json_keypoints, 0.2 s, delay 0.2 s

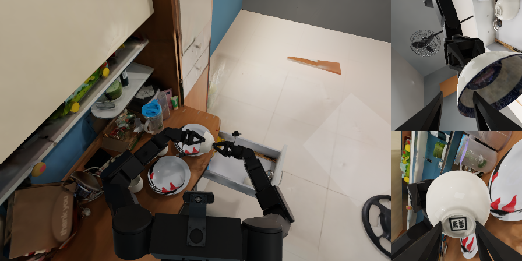R 487 -63 159, 24 97 0, 33 -9 -94, 43. L 481 4 214, -1 -98 -22, 41 19 -89, 40. Camera -141 -5 1199, 57 4 -82, 7 -100 0
{"right": {"points": [457.7, -179.7, 159.5, 476.1, -60.5, 188.8, 497.2, -66.0, 129.5]}, "left": {"points": [483.1, 121.2, 239.7, 493.6, 9.9, 186.8, 469.2, -1.7, 240.5]}}

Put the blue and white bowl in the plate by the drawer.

{"right": {"points": [457.7, -179.7, 159.4, 483.3, -62.4, 168.5, 490.0, -64.1, 149.7]}, "left": {"points": [482.5, 113.3, 237.1, 493.0, 1.8, 185.4, 470.2, -9.4, 236.4]}}
